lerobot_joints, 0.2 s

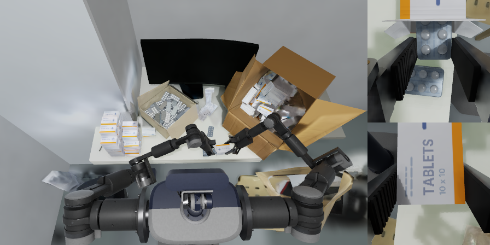R joints -52 46 49 -101 83 86 -57, 406 -228 59, -5 50 -86, 99 10 0, 51. L joints -121 -112 157 -84 -26 91 7, 395 -143 62, 3 -40 -91, -99 -10 2, 34. Camera -93 34 1283, 49 -1 -87, -2 -100 0
{"right_j1.pos": -51.9, "right_j2.pos": 45.7, "right_j3.pos": 48.9, "right_j4.pos": -100.9, "right_j5.pos": 82.7, "right_j6.pos": 85.7, "right_j7.pos": -56.6, "right_grip.pos": 68, "left_j1.pos": -120.9, "left_j2.pos": -112.4, "left_j3.pos": 157.0, "left_j4.pos": -83.6, "left_j5.pos": -26.0, "left_j6.pos": 90.6, "left_j7.pos": 6.7, "left_grip.pos": 45}

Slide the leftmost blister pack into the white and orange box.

{"right_j1.pos": -51.9, "right_j2.pos": 45.7, "right_j3.pos": 48.9, "right_j4.pos": -100.9, "right_j5.pos": 82.7, "right_j6.pos": 85.7, "right_j7.pos": -56.6, "right_grip.pos": 66, "left_j1.pos": -121.4, "left_j2.pos": -112.9, "left_j3.pos": 157.6, "left_j4.pos": -82.5, "left_j5.pos": -26.1, "left_j6.pos": 89.9, "left_j7.pos": 6.7, "left_grip.pos": 42}
